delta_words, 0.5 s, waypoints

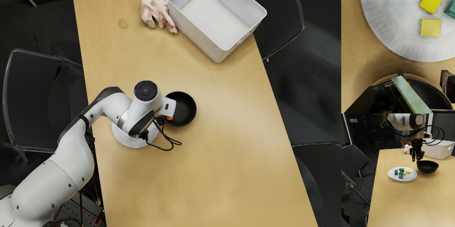R -66 975 212, 2 100 1, -50 0 86, 49. Camera 1078, 0 98 22, 100 0 0

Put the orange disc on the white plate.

R right 55 down 4 away 8 tipnear 1 ccw 4 tipleft 1 close 1
